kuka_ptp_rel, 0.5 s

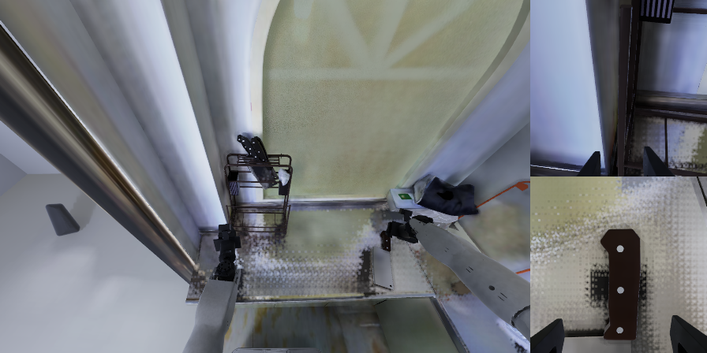R joints -15 -51 32 66 -83 -42 -25, 572 -555 104, 32 -12 -94, -35 -94 0, 62. L joints -14 5 -7 -94 8 4 -16, 564 223 187, 96 14 -26, 15 -99 0, 25. Torso joints -170. Base. Camera 158 60 938, 69 0 -72, 0 -100 0

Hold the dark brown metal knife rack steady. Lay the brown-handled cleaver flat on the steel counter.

R: PTP_REL {A1 1.44, A2 -3.09, A3 0.60, A4 4.58, A5 -4.36, A6 -1.11, A7 -2.89}
R: GRIP(63.2)
